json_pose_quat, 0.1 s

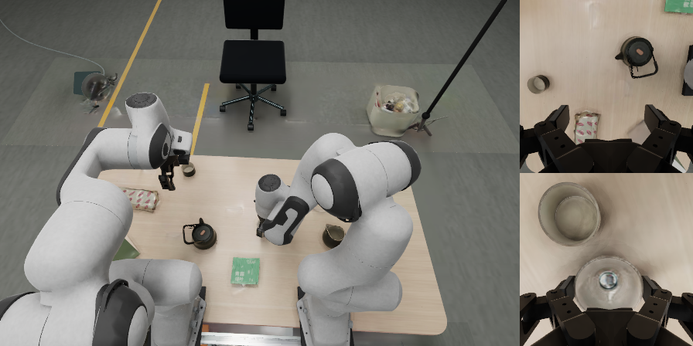R 288 -57 28, 0 0 -100, -90 43 0, 73. L 336 251 315, 0 0 -100, -100 0 0, 85. Camera -178 -17 1121, 55 -1 -84, 0 -100 1
{"right": {"position": [0.288, -0.057, 0.028], "rotation": [0.002, 0.532, -0.847, 0.001], "gripper": 0.073}, "left": {"position": [0.336, 0.251, 0.315], "rotation": [0.000, -0.707, 0.707, 0.001], "gripper": 0.085}}

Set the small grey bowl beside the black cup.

{"right": {"position": [0.290, -0.054, 0.026], "rotation": [0.004, 0.530, -0.848, 0.001], "gripper": 0.033}}
